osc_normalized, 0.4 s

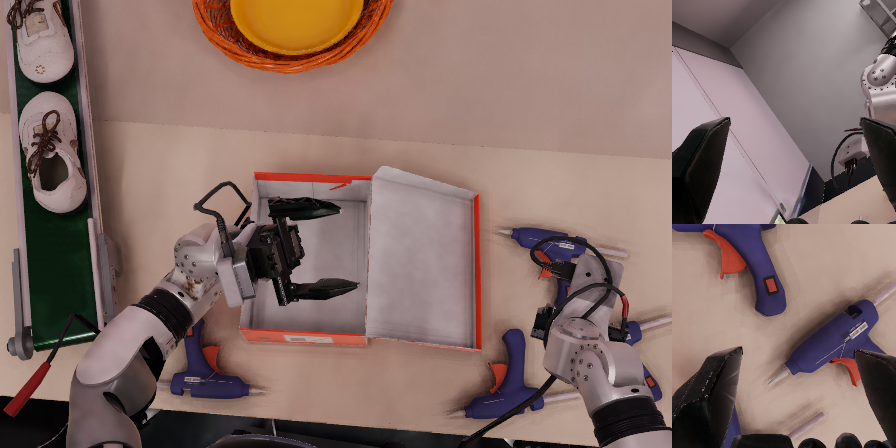R 303 -302 80, 40 -27 -88, -22 -96 20, 65. L 291 -6 289, 2 -87 49, -74 -34 -58, 72. Camera 78 -32 1002, 32 5 -95, 14 -99 0

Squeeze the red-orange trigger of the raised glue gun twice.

[-0.066, 0.013, 0.228, -0.035, -0.184, 0.027, -0.60, 0.000, 0.000, 0.000, 0.000, 0.000, 0.000, -0.76]
